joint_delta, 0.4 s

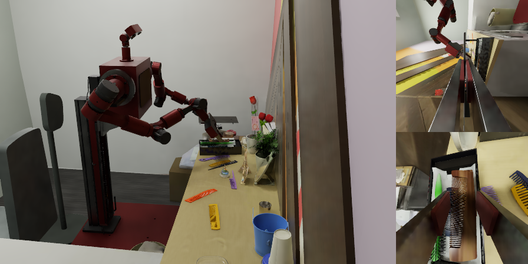R joints 141 -130 -113 -47 -15 73 39, 485 198 100, 53 25 -81, 14 -97 -21, 35. L joints -82 -43 97 -67 41 -95 28, 362 502 138, 14 -99 -1, -1 1 -100, 2. Camera 564 -1837 882, -10 93 -34, 99 10 0

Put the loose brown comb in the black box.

R579453478619501475570487 L500500500500500500500498
